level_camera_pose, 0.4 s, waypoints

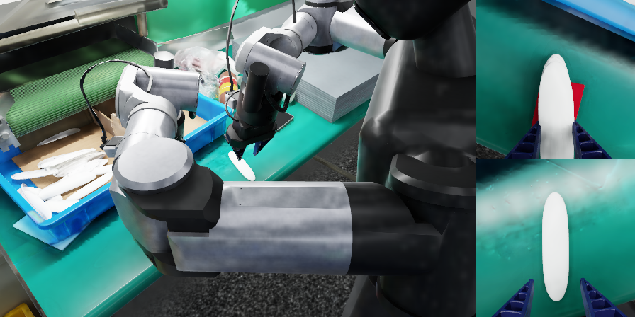R 23 567 676, -16 94 30, 88 0 48, 43. L -171 565 526, -20 98 6, 28 0 96, 29. Camera 625, 0 65 76, 100 0 0
R506642419484594530588500548043 L457641382480598506528500596029

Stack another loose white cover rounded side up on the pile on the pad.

R505644420487596525588500548044 L457642382480598506528500596018
